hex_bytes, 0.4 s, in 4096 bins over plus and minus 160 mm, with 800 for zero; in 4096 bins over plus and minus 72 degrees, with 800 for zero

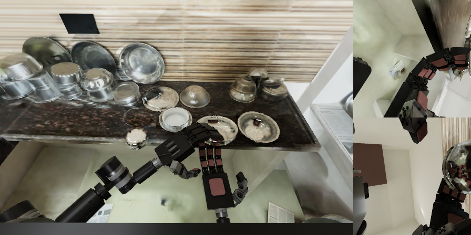R 199 606 280, 69 -46 56, -72 -36 59, 117, tips -36 84 169, 69 203 220, 71 229 194, 66 253 166. L 94 666 334, 90 1 -43, -42 -21 -88, 117, tips -32 -92 163, 62 -216 209, 59 -243 184, 53 -260 151. Base. Camera 685, 0 75 66, 100 1 0

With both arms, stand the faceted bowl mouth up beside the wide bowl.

88F76E7CD84482C81500780080080081080180081480680480D7FE7FD71B78F82D8127728630AE800800800800800800800800800800800800800800800
